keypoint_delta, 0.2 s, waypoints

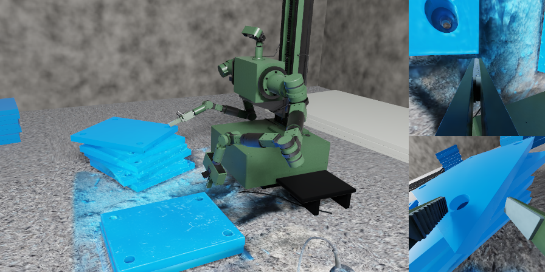R -215 720 2193, -87 37 -32, -21 31 93, 86. L 22 826 1561, -22 94 28, -38 -34 86, 0. Camera 965, 0 34 94, 100 0 0

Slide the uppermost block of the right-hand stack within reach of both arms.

R500500500499501504501498496 L497487501503499505506502497
